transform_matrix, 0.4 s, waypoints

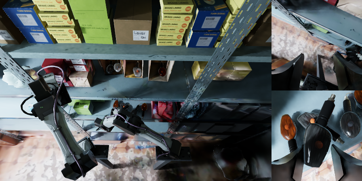R 301 104 70, 85 -39 -34, -45 -89 -9, 51. L 201 369 472, 67 29 -68, 41 -91 1, 59. Camera -163 -20 1143, 54 1 -84, 2 -100 1
right matrix: 0.269 -0.446 0.854 0.301 -0.229 -0.890 -0.393 0.104 0.936 -0.090 -0.342 0.070; gripper: 0.051
left matrix: 0.621 0.409 0.669 0.201 0.284 -0.913 0.294 0.369 0.731 0.007 -0.683 0.472; gripper: 0.059

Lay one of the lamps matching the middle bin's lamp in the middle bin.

right matrix: 0.252 -0.439 0.862 0.304 -0.225 -0.893 -0.389 0.108 0.941 -0.096 -0.324 0.092; gripper: 0.012
left matrix: 0.622 0.410 0.668 0.201 0.285 -0.912 0.295 0.369 0.730 0.007 -0.684 0.472
